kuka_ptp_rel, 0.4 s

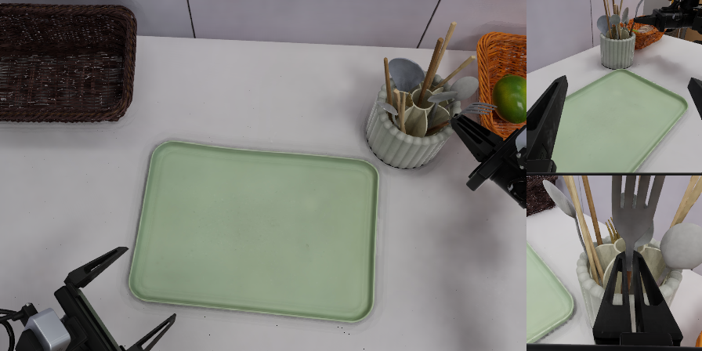R joints -5 113 -35 -78 50 -1, 432 -235 160, 70 71 -3, 71 -70 -2, 6. L joints -34 47 -6 -47 -15 0, 169 171 235, 66 -75 5, -76 -66 2, 96. Camera 71 27 925, 33 2 -94, 5 -100 0

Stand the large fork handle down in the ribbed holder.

R: PTP_REL {A1 0.05, A2 -0.30, A3 -0.01, A4 0.26, A5 -0.05, A6 0.00}
R: GRIP(0.0)
L: GRIP(96.4)
